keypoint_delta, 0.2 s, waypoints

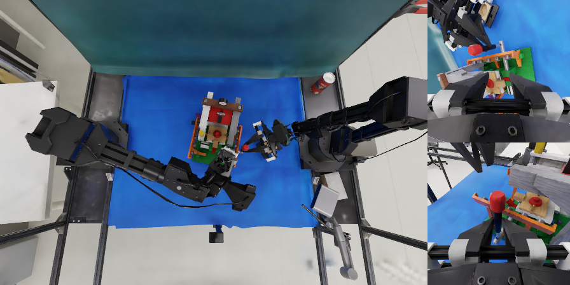R 136 685 121, -91 28 -30, -32 -3 95, 12. L 62 619 61, 40 82 41, -39 56 -73, 36. Camera 801, 2 98 21, 100 -2 0

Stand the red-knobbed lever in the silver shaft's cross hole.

R502501498497501511504501489 L499498501499503496503498503
